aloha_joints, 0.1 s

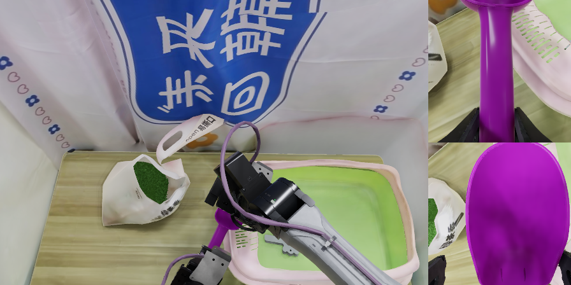R joints 44 99 91 -60 1 67, 292 -33 214, 28 24 -93, -34 -88 -33, 89. L joints -79 85 51 -32 -43 -42, 171 21 152, 73 -17 -67, -38 -90 -19, 25. Camera 71 -5 943, 45 3 -89, 6 -100 0
[-1.381, 1.485, 0.897, -0.556, -0.748, -0.730, 0.28, 0.770, 1.732, 1.586, -1.051, 0.025, 1.167, 0.99]

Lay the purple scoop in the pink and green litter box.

[-1.381, 1.485, 0.897, -0.556, -0.748, -0.730, 0.00, 0.768, 1.750, 1.537, -1.014, 0.029, 1.172, 1.00]
